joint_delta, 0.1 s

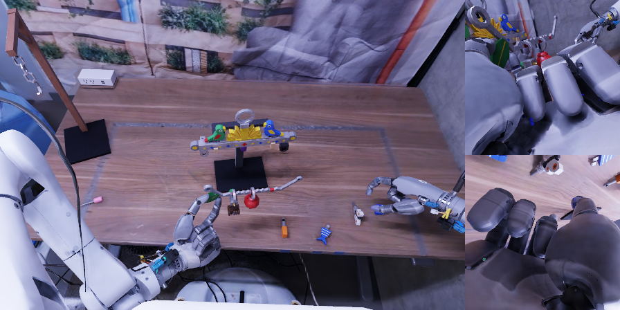R joints -60 -63 -6 -61 5 61 30, 441 -363 113, -5 61 -79, -100 -8 1, 33, tips -51 -144 240, -48 -186 240, -19 -135 143, 4 -133 146, 21 -137 140. L joints -36 36 169 -140 167 -48 -73, 364 81 222, 58 -46 67, 15 -75 -65, 22, tips -78 151 215, -80 184 217, -35 141 113, -14 141 110, 7 145 107. Camera 30 10 881, 58 4 -81, 6 -100 0

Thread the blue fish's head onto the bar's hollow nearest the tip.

R512493505524468500488493t501498499i501502500m500500500r500500500 L500500500500500500500478t500499500i500501500r500500500l500500500
